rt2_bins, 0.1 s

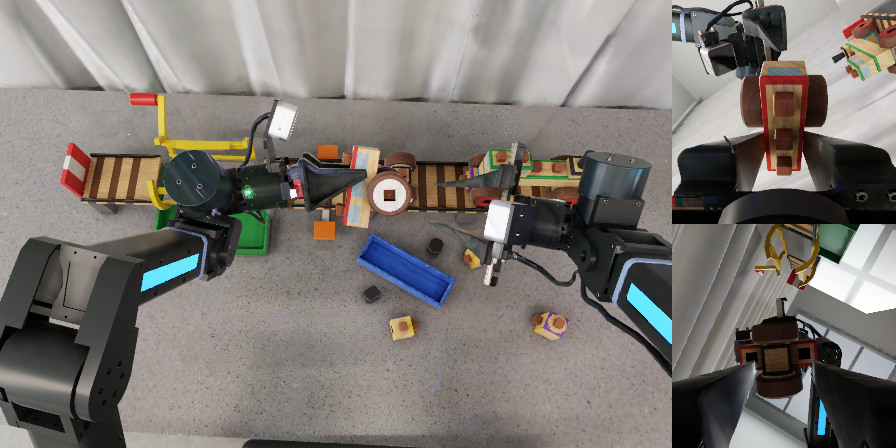R 373 -124 275, 29 94 -21, -87 17 -46, 45. L 407 -20 295, 11 -99 7, 54 0 -84, 31. Camera 150 3 845, 33 1 -94, -1 -100 -1

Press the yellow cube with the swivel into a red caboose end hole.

0 125 123 123 127 131 126 114 127 127 128 128 121 128 255
